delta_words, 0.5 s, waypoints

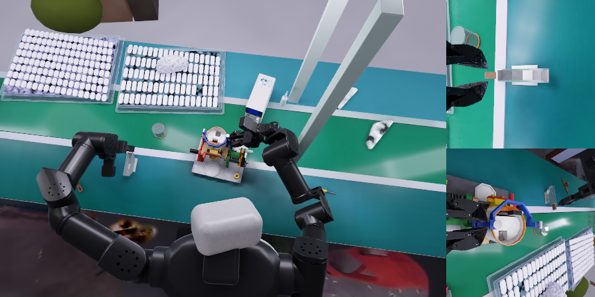R 24 1204 469, -68 71 17, 23 -1 97, 10. L -457 1296 462, 3 96 27, -100 0 10, 24. Camera 1389, 0 94 34, 100 0 0

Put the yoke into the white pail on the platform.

R right 2 down 3 away 1 tipaway 0 close 10 L right 0 tipaway 0 open 1
